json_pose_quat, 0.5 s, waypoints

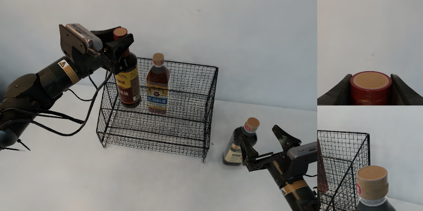R 361 -240 236, 91 41 -5, 41 -91 -3, 95. L 446 117 442, 79 -61 7, -61 -79 2, 30. Camera 23 -25 781, 58 8 -81, 14 -99 0
{"right": {"position": [0.361, -0.240, 0.236], "rotation": [0.158, -0.709, -0.142, -0.672], "gripper": 0.095}, "left": {"position": [0.446, 0.117, 0.442], "rotation": [0.244, 0.649, -0.214, 0.688], "gripper": 0.030}}

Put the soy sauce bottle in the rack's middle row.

{"right": {"position": [0.361, -0.240, 0.237], "gripper": 0.096}, "left": {"position": [0.449, 0.048, 0.471], "rotation": [0.261, 0.605, -0.228, 0.717], "gripper": 0.000}}
